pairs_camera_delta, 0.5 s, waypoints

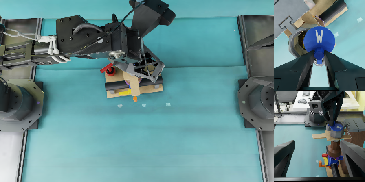R 234 -55 405, -99 4 15, 0 -96 27, 60. L -4 -73 534, 14 3 99, 85 51 -14, 11. Camera 784, -2 -26 -96

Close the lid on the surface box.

R: position x=+0 y=+0 z=+0 rotation rx=-0.1 ry=+0.1 rz=+0.0 grip=-1 | L: position x=-5 y=-2 z=+0 rotation rx=-0.3 ry=-5.1 rz=-19.6 grip=-11
